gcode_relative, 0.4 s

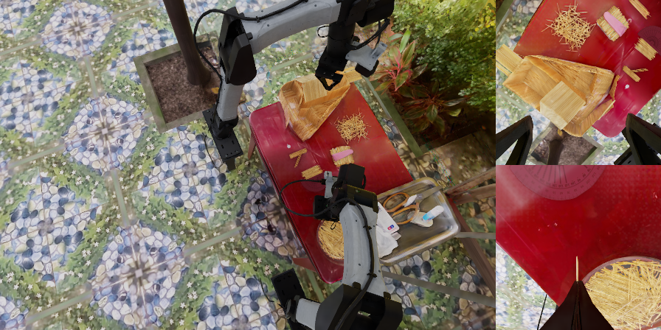R 193 -82 65, -2 -2 -100, 87 -49 -1, 0. L 340 254 251, 15 -19 -97, -77 -64 1, 88. Camera -49 -45 876, 10 23 -97, 92 -39 0

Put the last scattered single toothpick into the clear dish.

T1 G91 G1 X15.5 Y-64.5 Z-8.9 A0.0 B-0.3 C-29.3 S0.0
T2 G91 G1 X0.0 Y0.0 Z0.0 A0.0 B0.0 C0.0 S88.8
